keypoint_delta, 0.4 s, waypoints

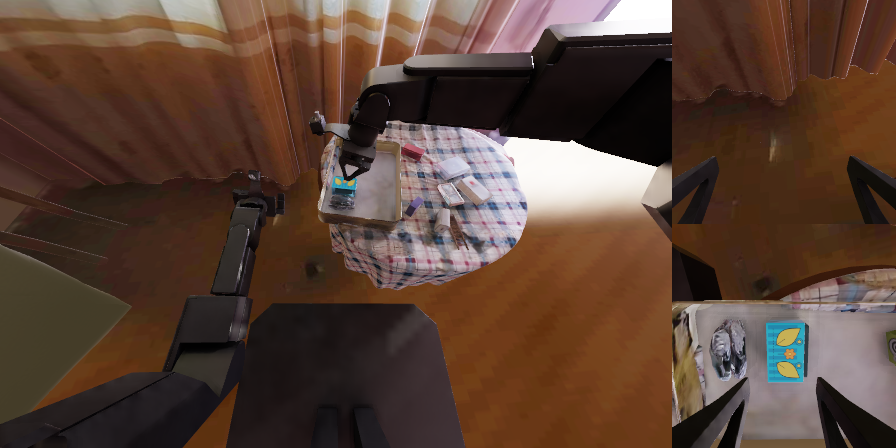R 34 329 343, -20 98 4, 16 0 99, 51. L -237 500 398, -8 51 86, 99 14 1, 99. Base. Camera 418, 0 87 50, 100 0 0

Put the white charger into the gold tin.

R642491434490498476509500526 L500500500500501500500501500 B500500500
